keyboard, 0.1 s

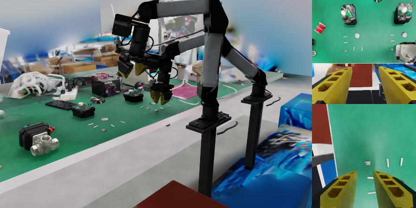R 16 360 1162, -17 97 -18, -74 0 68, 33. L -94 198 1000, -26 93 26, 67 -2 74, 57. Camera 407, 0 30 95, 100 0 0

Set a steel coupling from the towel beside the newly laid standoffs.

R> d13 r14 w3 L> x1
